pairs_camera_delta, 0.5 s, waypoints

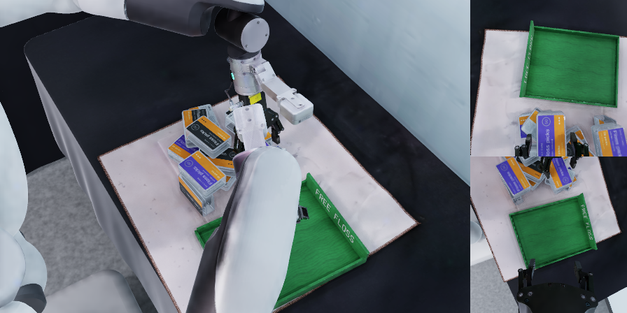R 58 102 842, 10 25 96, 98 -21 -5, 69. L 49 -22 1061, 16 76 63, -81 46 -36, 69. Camera 932, 0 -61 -79

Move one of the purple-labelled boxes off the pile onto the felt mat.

R: position x=+0 y=+0 z=+0 rotation rx=+0.1 ry=-0.1 rz=+0.0 | L: position x=-1 y=+19 z=+24 rotation rx=-0.1 ry=-0.6 rz=+0.3 grip=-42
